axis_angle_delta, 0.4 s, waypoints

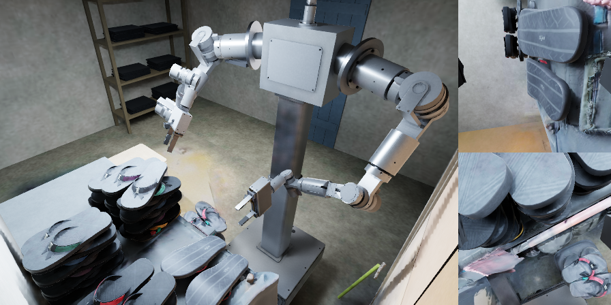R 493 -286 280, 56 -7 -83, -43 -87 -22, 96. L 450 91 84, 98 -9 -17, -17 3 -98, 96. Camera 1061 580 928, -61 -55 -56, -67 74 0

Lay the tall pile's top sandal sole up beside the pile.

right position: 0.0 2.6 1.6; rotation: 0.48 -0.83 -0.28 5.2
left position: 0.0 0.0 0.0; rotation: 0.98 -0.17 0.08 0.1; gripper: 9.6
